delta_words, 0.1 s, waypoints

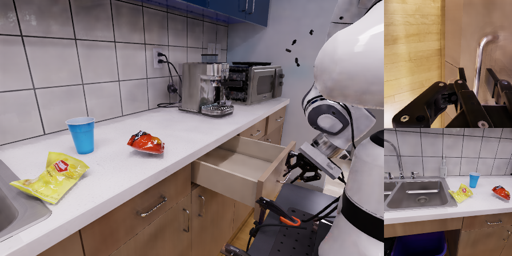R 379 438 726, -42 85 31, -67 -52 52, 31. Camera 508, 0 31 95, 100 0 0

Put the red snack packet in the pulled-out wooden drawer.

R left 3 down 1 away 4 tipaway 1 close 1
